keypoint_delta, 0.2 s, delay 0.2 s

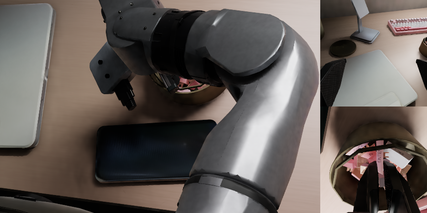R -133 671 290, 8 99 7, -44 -2 90, 6. L -459 518 231, 51 26 82, 86 -3 -52, 82. Camera 708, -22 92 32, 97 23 0

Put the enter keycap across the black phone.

R505475505497500505500501494 L500500500
